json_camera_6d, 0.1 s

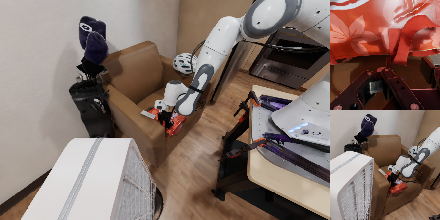R -11 122 780, -19 79 59, 70 53 -49, 45. Camera 534, 0 -65 -76
{"arm": {"position": [-0.011, 0.122, 0.780], "rotation": [0.692, -0.319, 0.647, 0.698, 0.526, -0.486], "gripper": 0.045}}

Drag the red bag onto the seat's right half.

{"arm": {"position": [-0.019, 0.129, 0.793], "rotation": [0.688, -0.334, 0.644, 0.701, 0.536, -0.471], "gripper": 0.045}}
